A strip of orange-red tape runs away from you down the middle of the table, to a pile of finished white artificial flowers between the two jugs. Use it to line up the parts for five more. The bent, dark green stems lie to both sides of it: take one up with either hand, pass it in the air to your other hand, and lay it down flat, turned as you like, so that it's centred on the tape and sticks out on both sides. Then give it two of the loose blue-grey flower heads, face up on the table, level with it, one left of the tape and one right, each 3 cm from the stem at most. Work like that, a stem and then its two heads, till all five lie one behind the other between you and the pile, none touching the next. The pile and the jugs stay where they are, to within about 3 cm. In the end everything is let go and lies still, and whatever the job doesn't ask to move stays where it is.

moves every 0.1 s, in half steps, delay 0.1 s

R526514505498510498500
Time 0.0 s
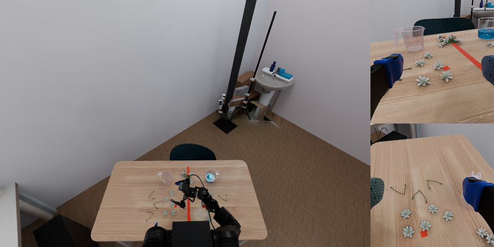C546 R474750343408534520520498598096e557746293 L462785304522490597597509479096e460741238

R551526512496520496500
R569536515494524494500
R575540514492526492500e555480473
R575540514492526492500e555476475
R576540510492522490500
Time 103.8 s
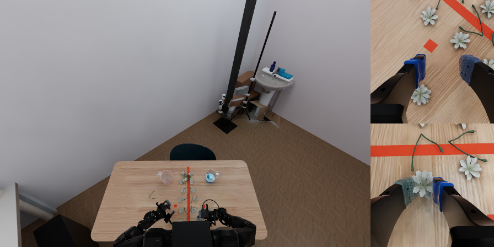C546 R513808317427569498499501600023e574738287 L468797333552569551572498430042e422731271

R478518501500492502490 L440494543498474504491
R488516503 L438494547498472504491
R494514502 L440494549500474504494
R496508500500500502520 L440496549500474502494
R496502500500500502520 L437496551498470502495
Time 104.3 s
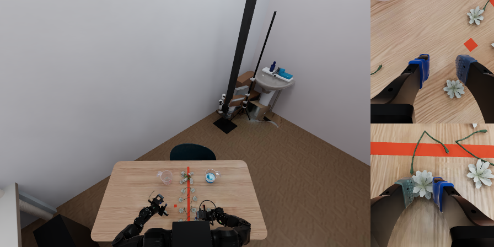C546 R511811316427568495495502600028e570741290 L454797342537572558585498448031e422730272

R496500500500500500514 L444496549498472502500
L450498550500474502494
L443502551500472502494
L448502550500474502500
L452504548500474502500e521522523
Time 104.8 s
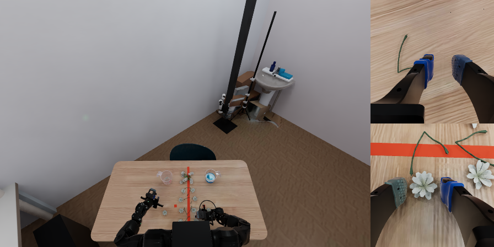C546 R510811316427568495495502600041e569741290 L439798352521575563595499469024e424733276

L460506544500476500500e523522523
L468508537502480498500
L473506529502486500500
L481500521502490500500
L487502519502492500500
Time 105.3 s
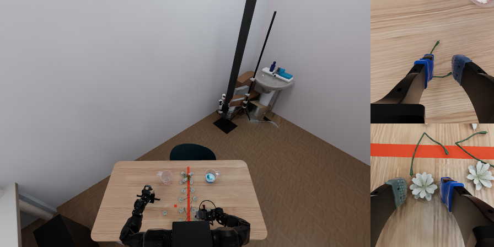C546 R510811316426568495495502600041e569741290 L431801359510576564599500484024e428736281

Re496506492 L489508516500492500500
Re496506492 L491508514500492500500
L493506514502492500500
L493506514502494500500
L491508512500494500500
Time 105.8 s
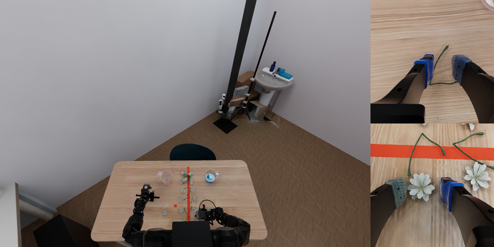C546 R510811317426568496495501600041e569741289 L428803361506576564600500491024e430737284

L491508512500494500500
L496504510
L500498506
L502496504
L500498504
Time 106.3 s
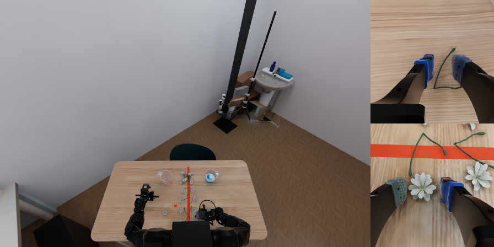C546 R510811317426567496495501600041e569741289 L427805362504577564600500494024e431738286

hold
L500496504
hold
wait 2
R504478500498502504500 L502522500
R506454500496504506500 L506544498500502500500
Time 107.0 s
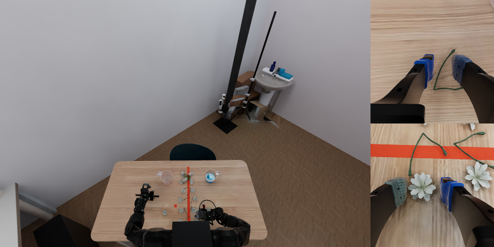C546 R509810316425566495495502600041e570741288 L427805363504576565600500493024e432738287

R520450503493510512500 L508546496
R530460503493512514500 L510528502
R532472500491510512500 L506514506
R524480501494508508500 L504508504
R520486503496506506500 L504504502500500500477
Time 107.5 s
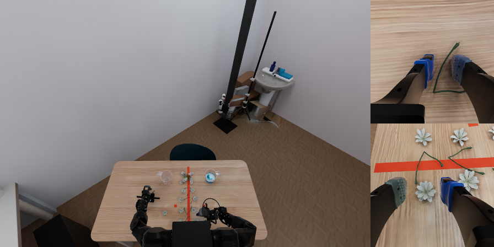C546 R512800317419558497502507600041e575737286 L427812363504576565600500493024e437740292

R518486501496506506500e514482503 L504504500500502500477
R518486501496506506500e514482505 L504502500500502500489
R520490501498504504500
R518488507500506504500 L504502498
R518488505498506504500 L502504496
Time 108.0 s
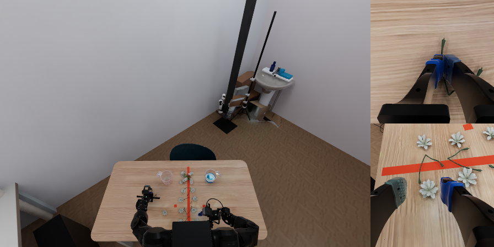C546 R515797317415553498505512599041e577735286 L428812363505576565600500492002e437740292

R516490503498504504500 L502504496
R512494503
R508498500
R506500500
R506500502
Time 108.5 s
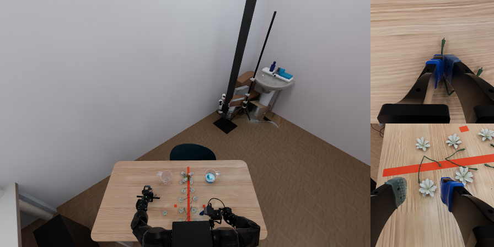C546 R516796317414552499506512599041e578734286 L428812363505576565600500492002e437740292

R506500502
R504498502
hold
hold
hold
hold
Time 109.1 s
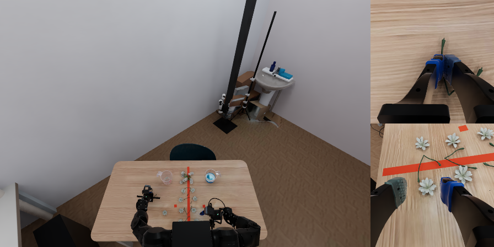C546 R517796317414552500507512599041e579733285 L428812363505576565600501492002e436739291

hold
R498482496493508512500 L510476494498500494498
R494464492485518521500 L521454487496502490498
R497464484483518523500 L529444475497504482498
R499468482485516521500 L522450461491502478498
R501474486487512517500 L520462463491502482498
R499472486487512517500 L526462467493502482498
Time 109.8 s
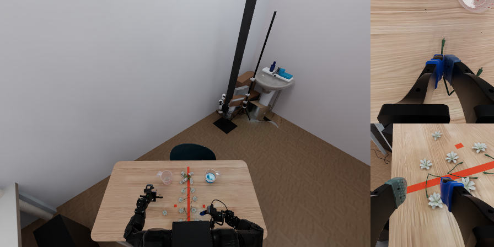C546 R516787316407535507517526595041e581732282 L439802359521577560598483488002e430738282

R499470488487514519500 L534460464491502478498
R499474486487512515500 L530464467493502480498
R499474486487512515493 L530468465493504480498
R499468488487514519493 L538464464491504478498
R499474488487512517495 L534468468491502480498
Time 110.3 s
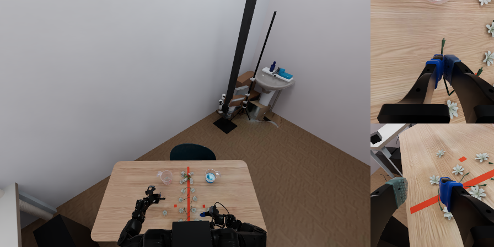C546 R515779314403521516523539589036e583729279 L451793351539575553591462487002e426736275

R499474486487514517495 L536468468491502480498
R499470486487516519495 L540468464491502478498e504504468
R499474486489512516500 L535470470493504480498e509510470
R499474488487512515495 L542472468493502478498
R499470488487514519500 L554470463491502474498
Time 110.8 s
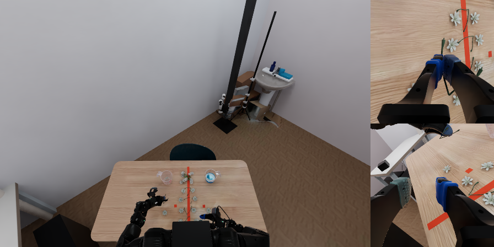C546 R515772312404508526526552581029e585727276 L461785343554570546582445487002e426736269

R499474488489512518500 L546472468491502478498
R499474486487512517495 L542474468491504478498e523520473
R499470488485516519500 L548468466491504476498e533528470
R497474486487512517500 L547472472493500476498
R497474486487512517500 L550474468491502476498
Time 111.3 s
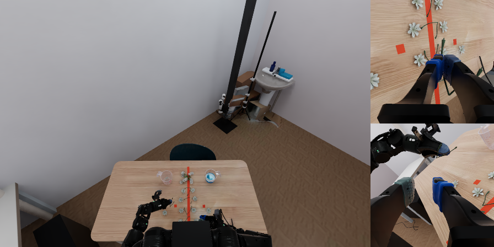C546 R515764310407495537526564572023e586725273 L474778335570560539568428488002e431739263

R497470488485514519500 L552470466489502473498
R497474488487512517500 L545472470491502478498e537522474
R495474488487512517500 L545474470493504478498e549528472
R494470492485514519500 L555470471491500472498
R492474492487512517500 L549474470491502476498
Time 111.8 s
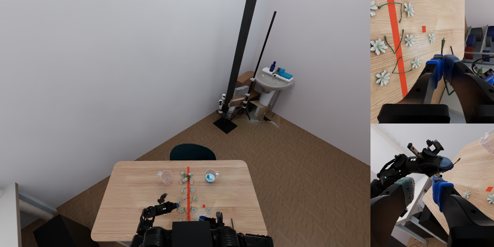C546 R514756309414485550523575562023e586724272 L486771328582547532551415492002e438743258

R490476498487512517500 L549474470491502478498
R488474503485514519500 L554474467491504476498e555518475
R488474505487514519500 L552474468491504476498e561520475
R490486502493506512500 L545476478491498476498
R494496498 L541480480493500480498
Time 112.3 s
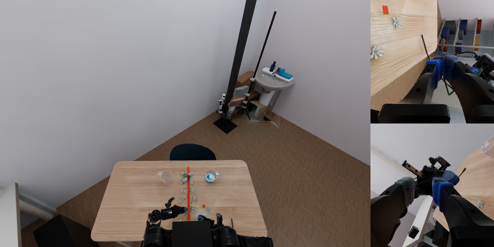C546 R513751310422480559518583553023e586725270 L499765321591532526534406497002e448747254

R496500498 L537484480493502484499
L531486483495502486498e549508484
L517492489496500492498e549508488
L514492499496496492499
L514494497498498492499
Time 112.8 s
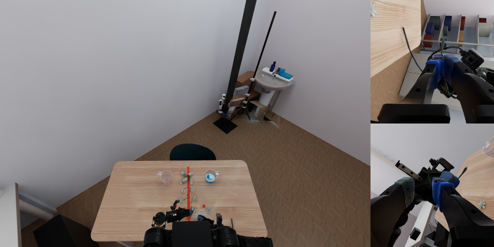C546 R513751310422480559518583552023e586725270 L506762317595523523523403500002e456748251

L514496495498500494499
L512498495496500494499
L512498495496500494499
L512498495496500494499
L512498495496500494499
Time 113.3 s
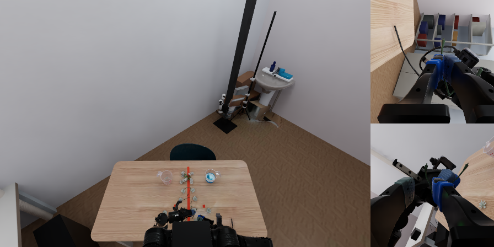C546 R512751310422479559518583552023e586725270 L510761316596518521518402501002e459748251

L506500498
hold
hold
hold
hold
hold
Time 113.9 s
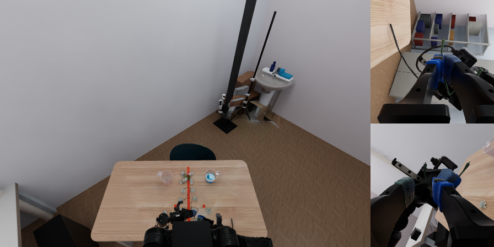C546 R512751310422479559518583552023e586725270 L511760315596517521517401502002e460748250

hold
R494496508
R487494515498500498500
R485492519498500498500
R489490518500498498500
R493490514
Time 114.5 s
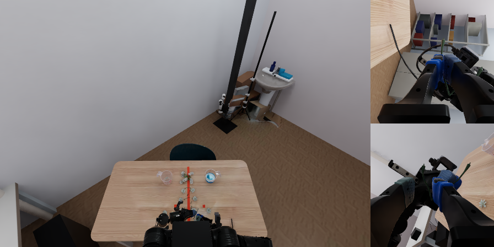C546 R510751312422482559518585549023e586726271 L511760315596517521516401503002e460748250

R493492514
R491494514
R489492516
R491492514
R498494510502500500478
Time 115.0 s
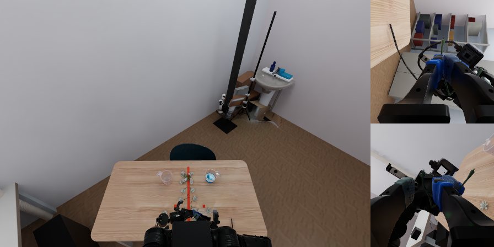C546 R508750314421483559519585550023e585727271 L511760315596517521516401503002e460748250

R500496506502500498478
R500496504502502498490
hold
hold
hold
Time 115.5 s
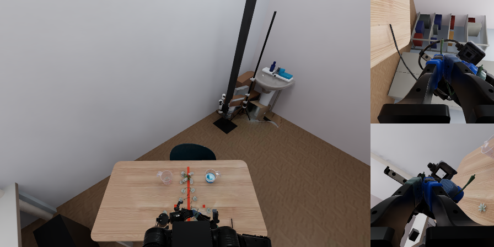C546 R508750315422484560520584550004e585727272 L511760315596516522516401503002e460748250

hold
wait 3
L500500500500500500514
L500500500500500500512
L500500500500500502508
R502506500
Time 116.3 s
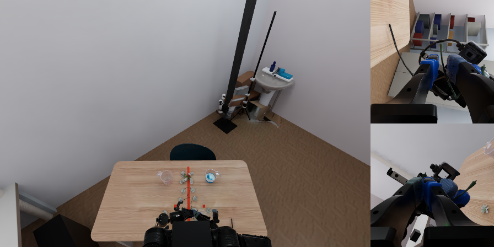C546 R508749315422482560519584550002e585727272 L511760315596516522516401503013e459748250

R502506500
R502504502
R504516494502494494499 L476502503502500504500
R507528486507490488499 L452504506504500510500
R503536484511484479499 L435516511509500524500
R499538486511478473499 L435522513512502535500
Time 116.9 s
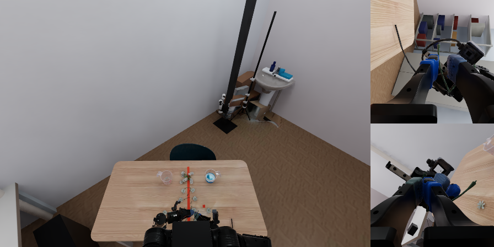C546 R508753312417486554522581555002e585727272 L504762316595523522523403501013e456748251

R499538488514476469499 L435528515514502539500
R498536490516476469499 L437528517516502539500e471496511
R496538490516476469499 L439532517516502539500e473496511
R496538492515478471499 L441534519516502537500
R496538494513478471499 L441538517514504539500
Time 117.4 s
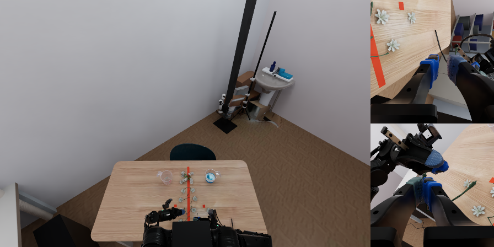C546 R505762308406504533527566570002e586725274 L490770319584549525553416489013e449746252

R494536494514478469499 L441538519514502539500
R494534494515476471499 L443540519514502539510
R494534492515476471499 L445540517514502537510
R492536494515478471499 L447542517514502537512
R492534494515478473499 L447544517514500537507e478490503
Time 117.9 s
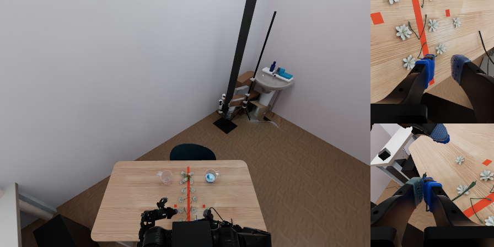C546 R504773305405528514527550583002e585726277 L476780323564570531577439479025e444745253

R488532493515476473499 L451546516514502537510e480490501
R488532495515476473499 L451548512512504539507
R488532495515476475499e488520503 L453550512512502539510
R486530493515476475499e486524503 L455550512512502537507
R484530495513478475499 L461552510512502535509
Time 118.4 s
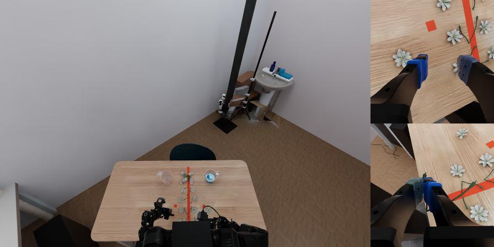C546 R503783303415552500519531593002e583729279 L464792327538583541592471472040e441744253

R484530491513476475499 L463554510512502535506
R484530493515476475499 L472556507510502535500
R482530493515476475499 L480556505510502533500
R482530493513476477499 L494532506505502516500
R482528495513476477499 L502510504
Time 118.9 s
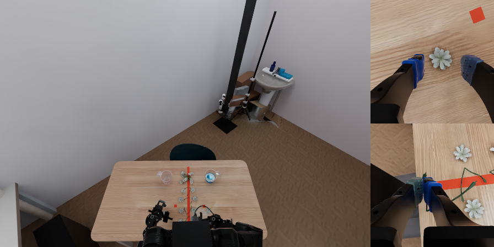C546 R501792299432573490504518598002e579734282 L457805328516587547595500469045e443745254

R482530495513476475499 L500498506
R482532493515474475499e464536506 L502496504
R482532493515474475499e460536502 L502498504
R480532491511478475499
R483532487511476475499
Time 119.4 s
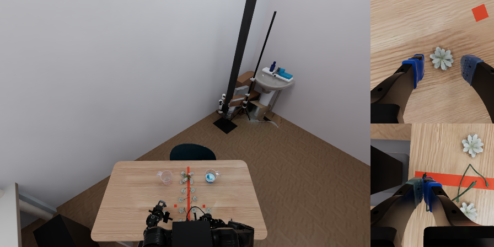C546 R500802298456589488487506599002e571741285 L457804329516586548595500469045e443745254

R482532489511474477499
R484518497507484486499
R486516497506488490499e470520497
R492518498507486488499e472518493
R490520492505488488499
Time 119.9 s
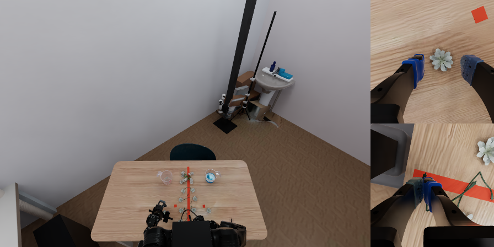C546 R499808297474596490472502596002e564746287 L457804329516586548595500469045e443745254

R488514493502492490499
R492512494500496496499
R492514496
R496516498
R496516496
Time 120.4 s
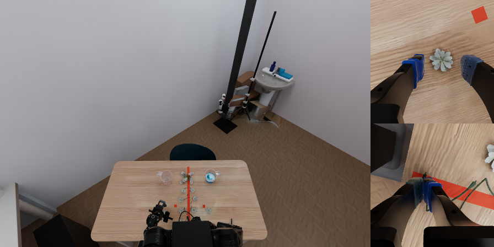C546 R498812297479597491469502595002e560748286 L457804329516586548595500469045e443745254

R494508496500498500514
R496504496500498500512e494504490
R496500496500500502509e496504490
R496500494
R498500496
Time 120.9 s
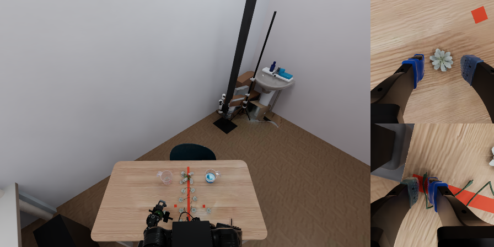C546 R498813296479597491468502595013e560748285 L457804329516586548595500469045e443745254

hold
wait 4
R511476513500506502500 L502522500
R523450523500512504500 L502544500
R542452542502518506500 L502542498
R556468551502522508500 L502526500
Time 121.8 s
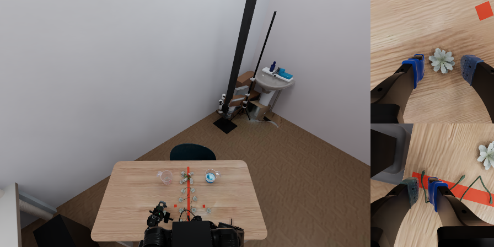C546 R499806299473596491475502597013e564746285 L457811328515587547595500470045e444746256

R563476555502524506500 L502518502
R565480557502526506510 L500512502502500500468
R565484559504526508510e549454512 L500506500500500500468
R567488559504526506506e545452514 L500500500500500502479
R571492561502524504512 L500500500500500502492
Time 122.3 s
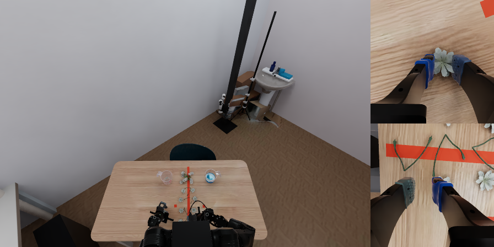C546 R511801312462592498496501600022e574738285 L458812329516586548595500470022e445747257

R569496561502524504512 L500500500500502500492
R569498563502526506507 L498502498500502500492
R563502557502524506512
R558504549502522504512
R544504538500518504507e511480513
